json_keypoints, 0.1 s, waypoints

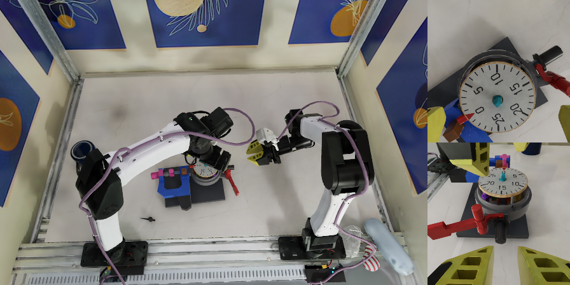R 274 -128 124, -12 93 -35, 99 13 -1, 17. L 257 11 145, 20 -10 -97, -45 -89 0, 92. Camera -175 -7 977, 51 0 -86, -3 -100 -1
{"right": {"points": [288.8, -239.1, 165.9, 255.7, -130.0, 123.9, 292.8, -125.3, 123.6]}, "left": {"points": [233.6, 23.6, 262.3, 232.2, -38.4, 145.4, 282.8, 61.2, 145.3]}}

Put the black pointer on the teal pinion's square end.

{"right": {"points": [289.0, -239.1, 166.0, 255.9, -130.1, 124.0, 292.3, -125.4, 123.6]}, "left": {"points": [232.3, 26.0, 267.4, 229.8, -34.0, 149.2, 280.9, 66.3, 150.9]}}
